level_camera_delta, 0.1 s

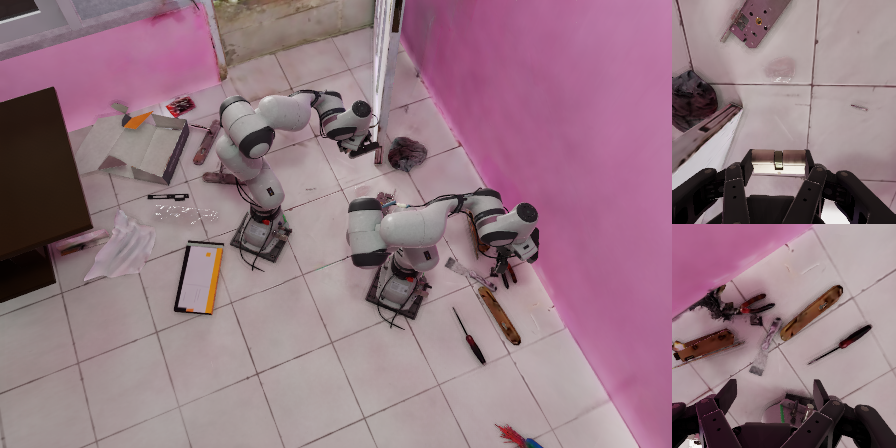R 579 1900 810, 0 100 -1, -19 -1 -98, 89. L 79 2001 1340, -6 98 18, -92 2 -40, 61. Camera 2214, 1 90 45, 100 -1 0

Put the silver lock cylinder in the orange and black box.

R500500500 L482491491497494501460
